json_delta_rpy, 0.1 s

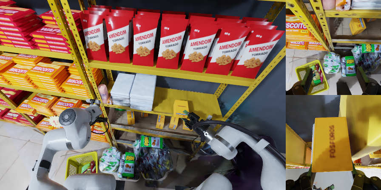R 441 -210 407, 73 69 -2, -1 -1 -100, 67. L 350 360 404, 49 0 -87, -1 -100 -1, 90. Camera -62 54 1146, 66 3 -75, 8 -100 3

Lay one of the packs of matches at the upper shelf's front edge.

{"right": {"position": {"x": 1.6, "y": -1.4, "z": -3.0}, "rotation": {"roll": 0.1, "pitch": -0.2, "yaw": -0.2}, "grip": 0.30}}
